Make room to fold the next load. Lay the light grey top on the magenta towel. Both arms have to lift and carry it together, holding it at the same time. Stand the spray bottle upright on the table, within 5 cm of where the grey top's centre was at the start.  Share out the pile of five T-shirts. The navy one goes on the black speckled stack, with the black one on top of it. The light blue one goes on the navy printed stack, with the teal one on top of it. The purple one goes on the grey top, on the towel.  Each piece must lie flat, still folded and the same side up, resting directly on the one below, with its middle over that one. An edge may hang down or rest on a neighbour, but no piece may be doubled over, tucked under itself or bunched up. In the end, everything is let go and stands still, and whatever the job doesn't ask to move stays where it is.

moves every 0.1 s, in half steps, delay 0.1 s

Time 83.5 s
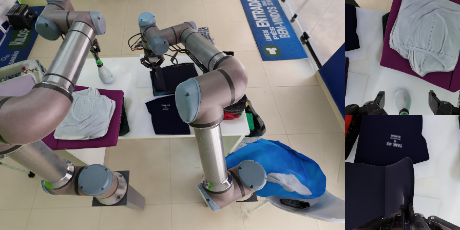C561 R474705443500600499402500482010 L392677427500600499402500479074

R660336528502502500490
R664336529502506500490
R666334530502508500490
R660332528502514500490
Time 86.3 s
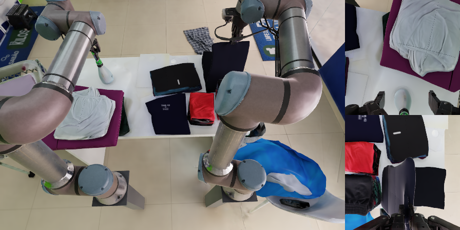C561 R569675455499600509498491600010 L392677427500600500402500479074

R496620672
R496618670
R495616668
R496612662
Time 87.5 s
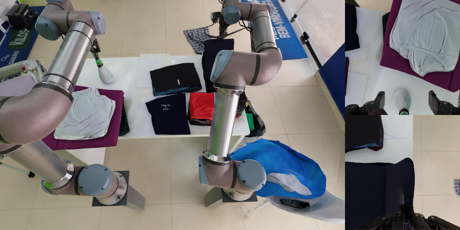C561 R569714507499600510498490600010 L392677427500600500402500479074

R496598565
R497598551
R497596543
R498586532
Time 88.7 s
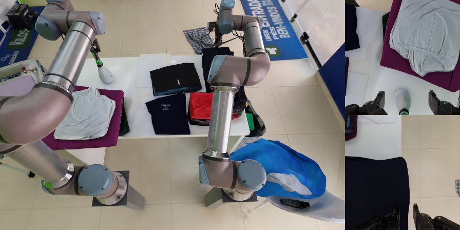C561 R568733516500600510498490600025 L392677427500600500402500479074

hold
hold
hold
hold
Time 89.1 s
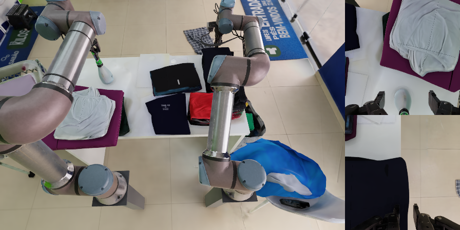C561 R568733516500600509498491600026 L392677427500600500402500479074

hold
R497488497
R493476494
R475450483500496500514
R459424475500492500514
R422414451500476498526
R392416431499460498526
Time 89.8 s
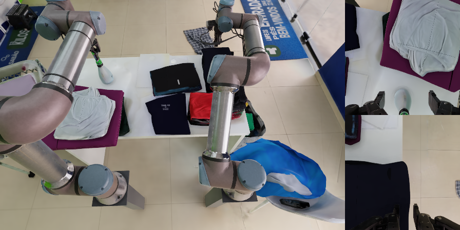C561 R563727513499600509494491599039 L392677427500600500402500479074

R360424411499442498526
R339432395499430498523
R324444388499420496520
R315452381497416495518
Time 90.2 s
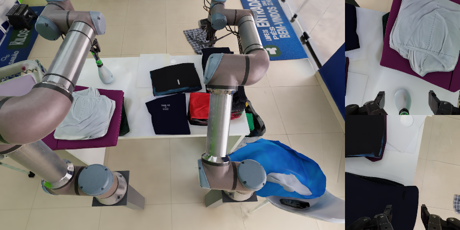C561 R548719503499600508472492596062 L392677427500600500402500479074

R310464378497412495512
R308474377497408495511
R309488375497406495506
R307496375497404495505
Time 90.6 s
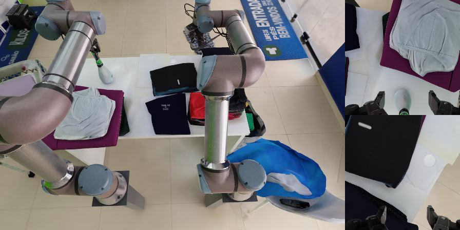C561 R525716489498600506439494579073 L392677427500600500402500479074

R307504375497402495500
R307510375497402495500
R307512375497400495500
R307514375497400495500
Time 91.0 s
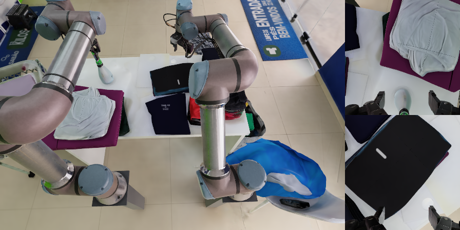C561 R501717474498600503413497548075 L392677427500600500402500479074

R307514375497400495500
R308514377497402495500
R324514388497410497500
R342512398497418497500
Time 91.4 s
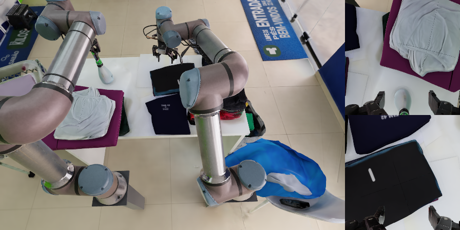C561 R478719459499600502400499509075 L392677427500600500402500479074

R376510419497436497500
R407510437497450497500
R440506460499468498500
R465504477498482500500
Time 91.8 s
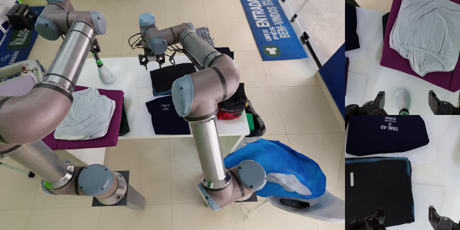C561 R463720449500600500402500482075 L392677427500600500402500479074

R481502487500490500500
R491502496
R496500499
R498500500
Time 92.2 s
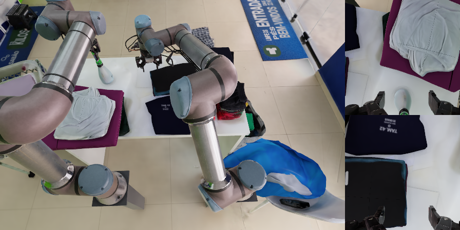C561 R462720448500600500402500479075 L392677427500600500402500479074

hold
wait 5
R500508500
R502518499
R503544497500498500500
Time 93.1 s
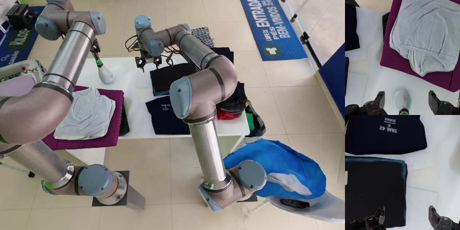C561 R461721448500600500402500479075 L392677427500600500402500479074

R503570495
R504592493
R504608493500496500500
R503604495
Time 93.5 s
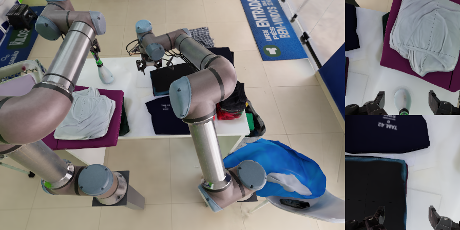C561 R462728448500600500402500478075 L392677427500600500402500479074

R503596497
R502578499500498500460
R502562500500498500460
R502542500498500500460
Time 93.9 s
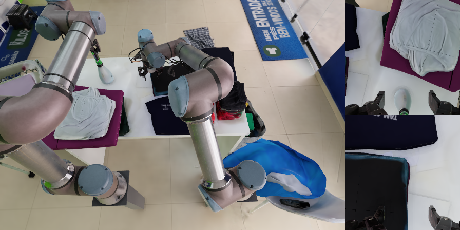C561 R462739447500600500403500477075 L392677427500600500402500479074

R502526500
R502516500498500500460
R502508500500500500460
R500504500500500500464
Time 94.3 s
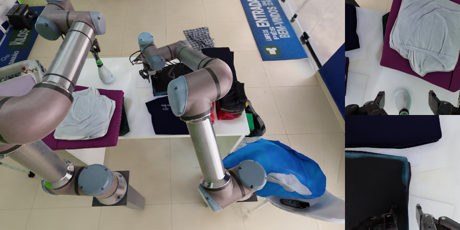C561 R462742447500600500403500477035 L392677427500600500402500479074

R500504500500500500465
R500504500500500500476
R500502500500500500489
R500502500500500500490
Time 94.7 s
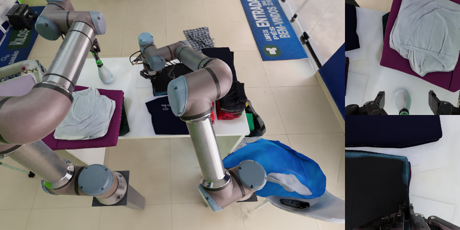C561 R462742447500600500403500477010 L392677427500600500402500479074

R500500500500500500490
R500500500500500500490
R500486500
R499474498
R499440498
R496406499
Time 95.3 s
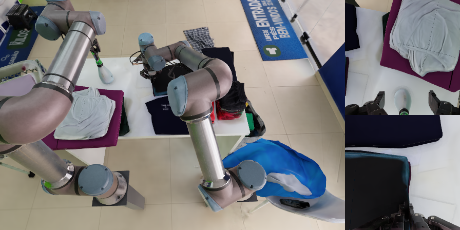C561 R462742447500600499403500477009 L392677427500600500402500479074

R503368503
R513346505
R540334512
R569328520
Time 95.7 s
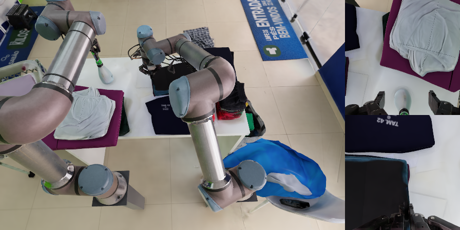C561 R464725447500600499403500477009 L392677427500600500402500479074

R603330526
R628332530
R646334535502502500490
R656336537
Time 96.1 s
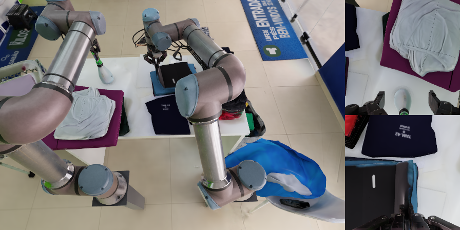C561 R476708450500600499403500477009 L392677427500600500402500479074

R660334536502506500490
R660334536502508500490
R650328534502516500490
R641322531502522500490
